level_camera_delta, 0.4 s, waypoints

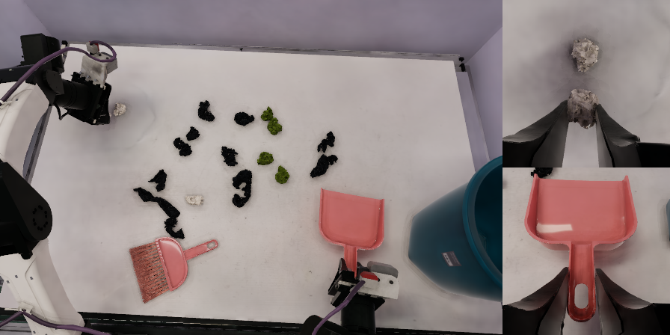R 205 682 33, 19 37 91, 98 -2 -20, 25. L -370 717 394, 21 89 40, 89 0 -45, 25. Camera 763, 0 94 34, 100 -1 0

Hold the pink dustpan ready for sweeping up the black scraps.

R498493502502501502475 L498518505502502500531
